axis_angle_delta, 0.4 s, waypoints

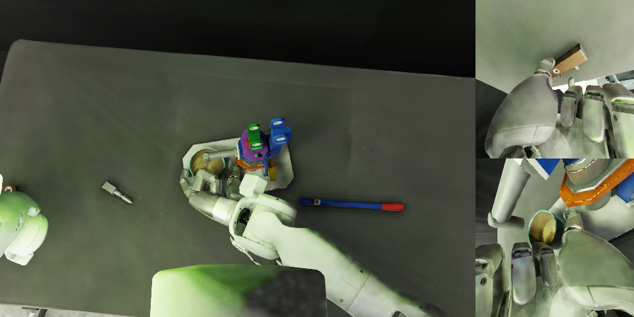R 459 63 43, 94 17 -29, 17 -98 0, 85, tips -63 -41 201, -63 -142 200, -29 -73 101, -9 -77 96, 10 -85 87. L 338 483 46, 0 -1 -100, -10 99 -1, 54, tips -51 65 198, -51 131 198, -23 80 98, -2 81 92, 15 86 84. Camera 175 2 1053, 28 0 -96, 0 -100 0

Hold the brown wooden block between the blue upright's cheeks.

right position: 0.0 0.0 0.0; gripper: 8.7; thumb: 0.0 0.0 0.0; index: 0.0 0.0 0.0; middle: 0.0 0.0 0.0; ring: 0.0 0.0 0.0
left position: -0.1 0.1 -3.0; rotation: 0.33 0.44 -0.84 0.2; gripper: 3.5; thumb: 0.3 0.7 -0.1; index: 0.3 -0.9 -0.1; middle: 0.0 0.0 0.0
